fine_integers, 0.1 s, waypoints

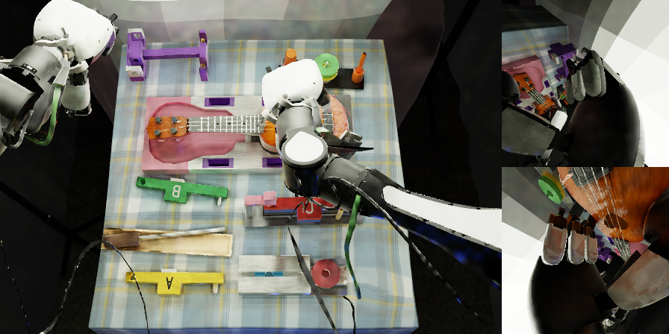R 528 -53 45, 1 28 -96, -100 -1 -1, 73, tips 39 124 72, 43 26 87, 26 79 3, 39 82 -12, 57 74 -22. L 573 267 133, -4 -14 -99, 97 -23 0, 85, tips 17 -128 83, 20 -20 91, 19 -76 14, 35 -76 4, 52 -75 -7. Camera 151 -9 869, 34 3 -94, 1 -100 -3
52794,-5296,4546,-20740,20535,2859,7347,3869,12391,7215,4252,2627,8684,2581,7932,341,3913,8190,-1214,5673,7368,-2156,57270,26676,13332,23896,18953,-1759,8482,1734,-12844,8261,1971,-2021,9103,1867,-7599,1421,3514,-7557,365,5176,-7482,-697

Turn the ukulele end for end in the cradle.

52774,-5360,4239,-20891,20416,2911,2968,3869,12389,7214,4251,2626,8684,2580,7932,340,3912,8190,-1214,5671,7368,-2159,57256,26645,13323,23783,19052,-1753,9036,1753,-12765,8270,1990,-2104,9099,1867,-7599,1421,3514,-7557,365,5176,-7481,-697
